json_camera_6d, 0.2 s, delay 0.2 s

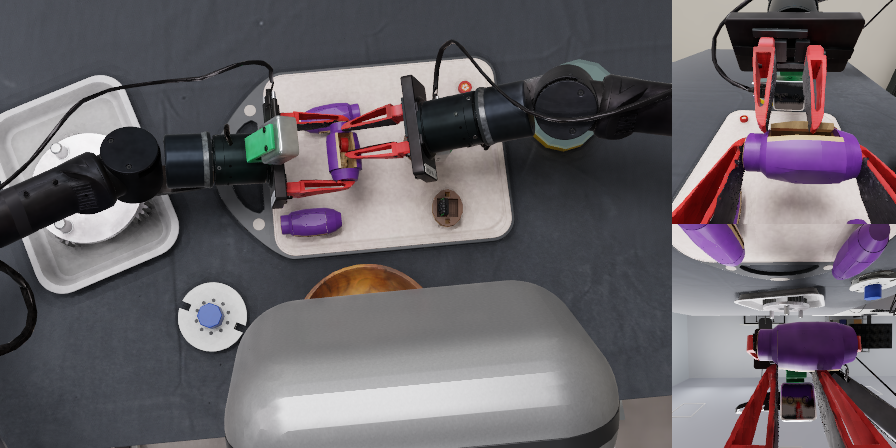R 20 -94 925, -92 15 36, 10 98 -16, 24. L 4 -80 953, 98 -6 19, 10 98 -17, 67. Camera 1038, 0 -17 -99
{"right": {"position": [0.020, -0.094, 0.925], "rotation": [0.378, 0.115, 0.919, 0.101, 0.981, -0.165], "gripper": 0.024}, "left": {"position": [0.004, -0.080, 0.953], "rotation": [0.170, -0.188, -0.967, 0.097, 0.980, -0.174], "gripper": 0.067}}

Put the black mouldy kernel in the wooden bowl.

{"right": {"position": [0.048, -0.089, 0.918], "rotation": [0.392, -0.326, 0.860, 0.289, 0.931, 0.222], "gripper": 0.023}, "left": {"position": [-0.002, -0.079, 0.962], "rotation": [0.382, -0.481, -0.789, 0.217, 0.876, -0.430], "gripper": 0.026}}
